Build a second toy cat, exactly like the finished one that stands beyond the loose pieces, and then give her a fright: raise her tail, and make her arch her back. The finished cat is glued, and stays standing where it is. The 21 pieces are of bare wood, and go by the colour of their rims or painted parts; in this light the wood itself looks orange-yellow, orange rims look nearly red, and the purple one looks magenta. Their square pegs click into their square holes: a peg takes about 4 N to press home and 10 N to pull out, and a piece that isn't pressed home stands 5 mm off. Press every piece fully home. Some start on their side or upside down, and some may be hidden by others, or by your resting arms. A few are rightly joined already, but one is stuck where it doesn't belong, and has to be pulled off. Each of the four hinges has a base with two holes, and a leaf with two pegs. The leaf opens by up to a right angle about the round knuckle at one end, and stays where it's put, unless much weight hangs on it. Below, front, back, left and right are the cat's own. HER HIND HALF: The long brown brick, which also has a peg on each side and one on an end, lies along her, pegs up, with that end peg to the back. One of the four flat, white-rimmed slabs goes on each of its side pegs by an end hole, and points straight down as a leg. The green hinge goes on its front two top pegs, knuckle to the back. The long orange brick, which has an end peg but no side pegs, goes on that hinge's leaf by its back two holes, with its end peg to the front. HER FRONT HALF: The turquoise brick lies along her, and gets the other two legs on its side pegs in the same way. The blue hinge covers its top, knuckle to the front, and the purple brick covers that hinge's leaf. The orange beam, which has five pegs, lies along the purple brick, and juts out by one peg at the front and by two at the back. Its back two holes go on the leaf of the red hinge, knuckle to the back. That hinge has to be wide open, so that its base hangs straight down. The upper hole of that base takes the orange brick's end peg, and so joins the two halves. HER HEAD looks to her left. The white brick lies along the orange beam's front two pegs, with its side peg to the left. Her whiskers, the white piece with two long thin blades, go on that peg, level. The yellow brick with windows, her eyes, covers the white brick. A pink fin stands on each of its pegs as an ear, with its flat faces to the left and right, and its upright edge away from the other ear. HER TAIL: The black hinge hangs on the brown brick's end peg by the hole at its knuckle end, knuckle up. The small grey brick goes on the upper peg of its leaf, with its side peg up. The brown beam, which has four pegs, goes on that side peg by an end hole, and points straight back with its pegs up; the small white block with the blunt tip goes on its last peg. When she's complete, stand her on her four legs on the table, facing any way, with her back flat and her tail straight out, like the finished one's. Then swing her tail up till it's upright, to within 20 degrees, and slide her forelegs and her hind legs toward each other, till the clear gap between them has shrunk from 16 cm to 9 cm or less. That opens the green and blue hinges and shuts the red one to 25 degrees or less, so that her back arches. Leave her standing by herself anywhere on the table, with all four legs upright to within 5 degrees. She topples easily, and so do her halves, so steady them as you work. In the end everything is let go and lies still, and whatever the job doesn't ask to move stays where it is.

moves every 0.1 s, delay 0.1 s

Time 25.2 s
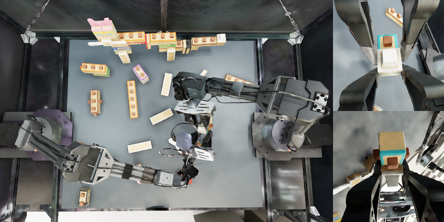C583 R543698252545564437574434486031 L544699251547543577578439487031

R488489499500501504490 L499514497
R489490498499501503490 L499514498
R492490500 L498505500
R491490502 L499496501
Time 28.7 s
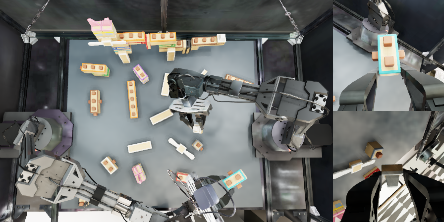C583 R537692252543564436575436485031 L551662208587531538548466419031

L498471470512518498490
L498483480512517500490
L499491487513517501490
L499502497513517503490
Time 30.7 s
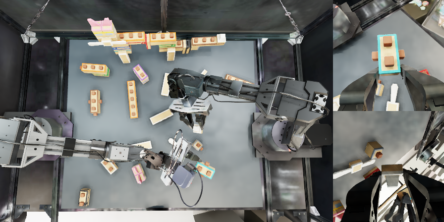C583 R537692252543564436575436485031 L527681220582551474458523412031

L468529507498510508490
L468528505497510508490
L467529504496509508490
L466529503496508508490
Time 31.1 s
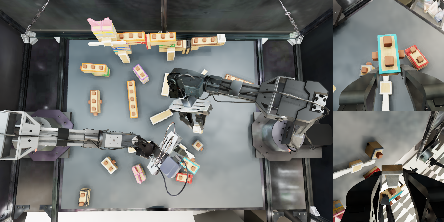C583 R537692252543564436575436485031 L515689224574557464445520419031

L469527502496507507490
L470528500495506508490
L471529499494505508490
L478525499495503507490
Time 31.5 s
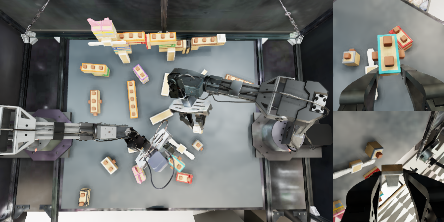C583 R537692252543564436575436485031 L504696225566561456436515425031

L483523498495502506490
L485524497495501506490
L487524497495501506490
L490523498495500507490
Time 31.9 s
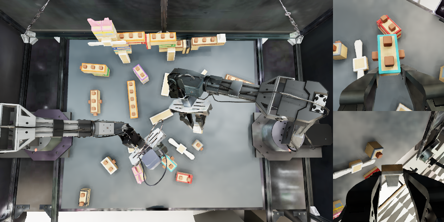C583 R537692252543564436575436485031 L498701225562562451431512429031

L491523498495499507490
L492522498496499506490
L493521498496498506490
L494522498496498506490
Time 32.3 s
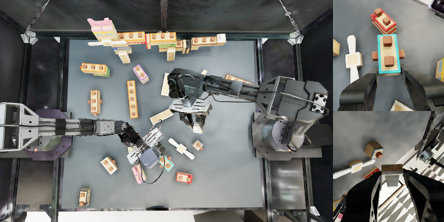C583 R537692252543564436575436485031 L496704225559563450429510430031

L494521498496498506490
L493521498496498506490
L494519498496498505490
L496516498496498505490
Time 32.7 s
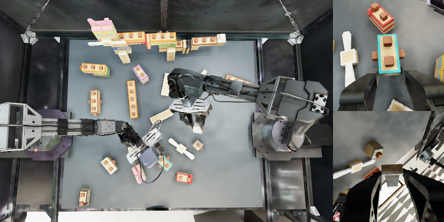C583 R537692252543564436575436485031 L494706225558564449429509430031

L497515499496498505490
L497514498496497505490
L498513499496497504490
L498513499496497504490
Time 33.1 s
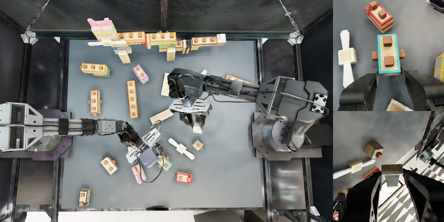C583 R537692252543564436575436485031 L494707225557564449429508430031

L498509498497498503490
L499506500
L499502499
hold
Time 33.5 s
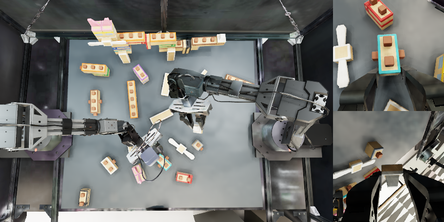C583 R537692252543564436575436485031 L494710225557564448430504428031

hold
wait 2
L501502500
L501505500500501501490
L501507500
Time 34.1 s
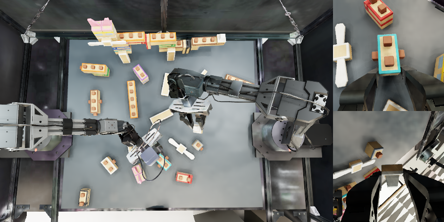C583 R537692252543564436575436485031 L493710224556564448430503428031

L501505500501501501490
L503503501
L504501501
L505502501
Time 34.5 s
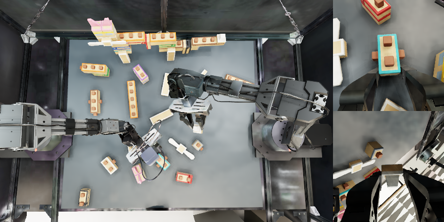C583 R537692252543564436575436485031 L492713224555565448430502429031

L504503501
L504502502
L503502502
L503502502
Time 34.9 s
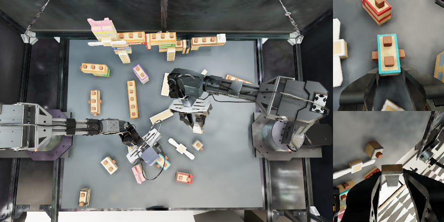C583 R537692252543564436575436485031 L493713224555565447430501429031

L503502501
L503502501
L502502501
L502502501
L502502501
L502502501
L502502501
L502502501
L502502501
L502502501
L502502501501500500519
L502502501501500500519
L502501501500500500515
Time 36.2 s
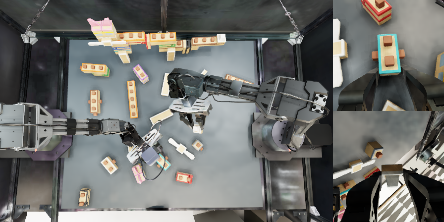C583 R537692252543564436575436485031 L493713224555565448430502429039

L503497500
L502497500
L502497501
L502497501
R503502505500498503490 L498494503
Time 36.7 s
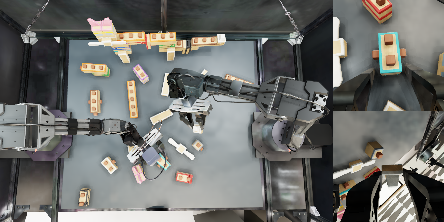C583 R537692252543564436575436485031 L493714224555566448430502429048

R507504509500495504490 L494491507
R510504512500494505490 L491487509
R508502510500496503490 L492490507
R508501511500497504490 L490491505500499500500
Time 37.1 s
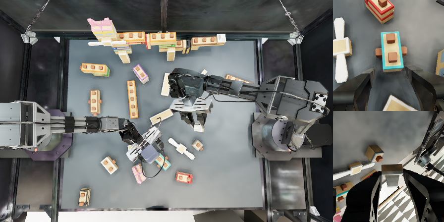C583 R539694254544566439579439490031 L493711227555565448430502429048

R510500511500496505490 L487491505
R511500513500495506490 L486489507500498500500
R511500513500496505490 L486489507
R512501514500495505490 L486490507500498500500
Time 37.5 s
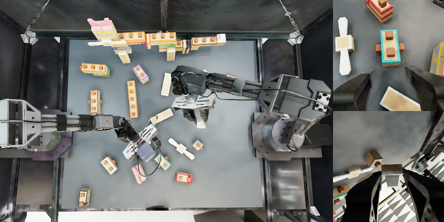C583 R541695257544568441582443495031 L490708229556565449431503428048

R513501514500494505490 L486490506499498499500
R513501514500494505490 L484491506
R513501514500494506490 L484491506500498500500
R510499511500496504490 L488494504
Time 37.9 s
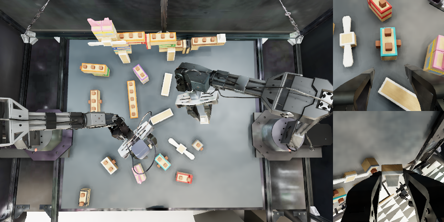C583 R544696261544569443585447501030 L487705231558564449432504427048

R510499511500496504490 L489496503500498500500
R512500512500495504490 L488497503
R514501514500494505490 L487496504499497500500
R514501514500493505490 L487495504
